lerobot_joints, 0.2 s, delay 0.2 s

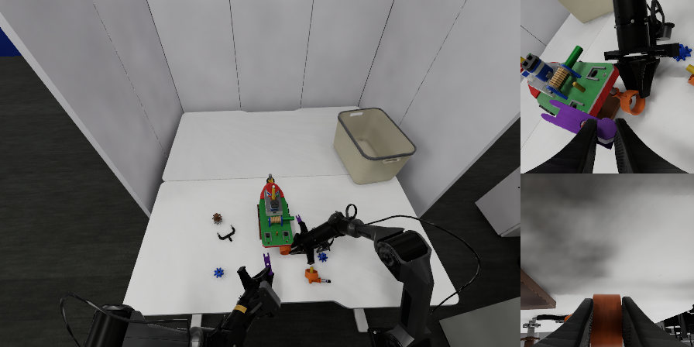R joints 18 120 -63 61 48 61, 313 -44 45, -7 69 -72, -100 -5 5, 22. L joints -89 75 -20 -78 -54 83, 180 57 193, 80 -48 -36, -59 -50 -63, 14. Camera -45 70 929, 65 0 -76, -3 -100 -3
{"right_j1.pos": 18.1, "right_j2.pos": 120.1, "right_j3.pos": -63.2, "right_j4.pos": 61.2, "right_j5.pos": 48.4, "right_j6.pos": 61.4, "right_grip.pos": 22, "left_j1.pos": -88.6, "left_j2.pos": 74.9, "left_j3.pos": -19.7, "left_j4.pos": -78.5, "left_j5.pos": -54.0, "left_j6.pos": 82.6, "left_grip.pos": 14}

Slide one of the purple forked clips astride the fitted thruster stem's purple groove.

{"right_j1.pos": 17.9, "right_j2.pos": 119.5, "right_j3.pos": -62.9, "right_j4.pos": 60.7, "right_j5.pos": 48.7, "right_j6.pos": 61.7, "right_grip.pos": 0, "left_j1.pos": -88.6, "left_j2.pos": 74.9, "left_j3.pos": -19.7, "left_j4.pos": -78.5, "left_j5.pos": -54.0, "left_j6.pos": 82.5, "left_grip.pos": 0}
